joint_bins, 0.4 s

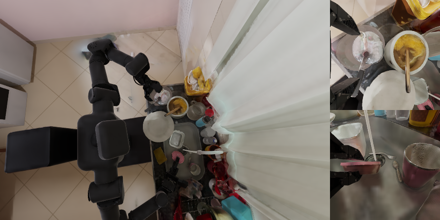R joints 10 -52 11 -107 -128 32 -35, 374 -211 63, 38 52 -77, -45 -62 -64, 27. L joints 45 73 55 -146 98 81 13, 273 306 237, 30 -20 -93, -62 -79 -3, 108. Camera 297 -35 1223, 3 21 -98, 99 -12 0

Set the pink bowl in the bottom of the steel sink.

128 129 129 129 130 128 129 35 142 128 139 130 131 126 133 255
